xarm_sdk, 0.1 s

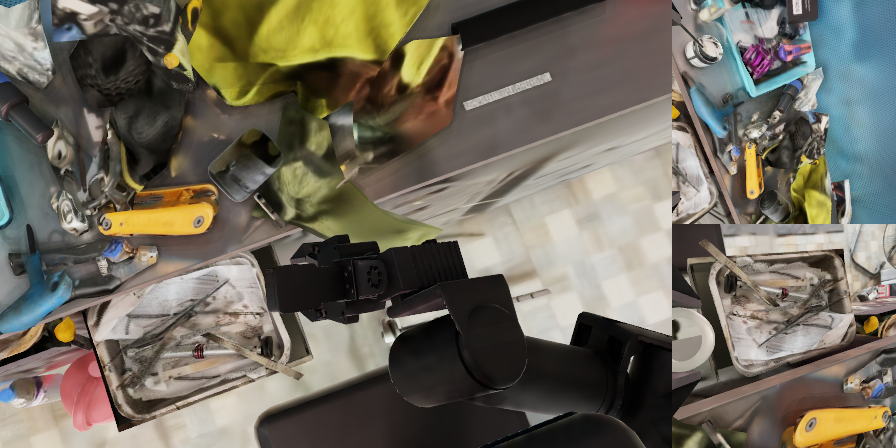R 305 57 22, 21 50 -84, 97 -23 11, 48. L 255 437 250, 76 -29 -58, -37 -93 -2, 107. Camera 229 47 899, 15 -5 -99, -34 -94 0
right.set_servo_cartesian([305.4, 57.4, 21.9, 172.8, -32.1, 80.6])
right.set_gripper_position(382)
left.set_servo_cartesian([255.3, 436.7, 250.4, -177.9, -54.5, -23.7])
left.set_gripper_position(850)

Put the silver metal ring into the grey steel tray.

right.set_servo_cartesian([302.0, 86.1, 1.3, 172.1, -31.7, 83.0])
right.set_gripper_position(26)
